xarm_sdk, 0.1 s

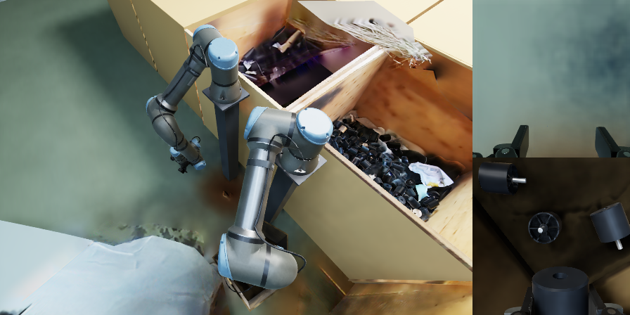R -392 -331 296, 7 15 -99, -55 -82 -17, 47. L -254 425 156, 12 1 -99, 96 27 11, 64. Camera -449 -400 1674, 31 38 -87, 78 -63 0
right.set_servo_cartesian([-391.5, -331.4, 295.8, -170.4, 1.4, -33.9])
right.set_gripper_position(453)
left.set_servo_cartesian([-254.3, 425.1, 155.7, 173.5, 1.3, 105.7])
left.set_gripper_position(625)

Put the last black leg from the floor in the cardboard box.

right.set_servo_cartesian([-400.0, -332.2, 240.0, -170.3, 2.4, -25.0])
right.set_gripper_position(61)
left.set_servo_cartesian([-254.3, 425.1, 155.7, 173.4, 1.2, 105.6])
left.set_gripper_position(622)
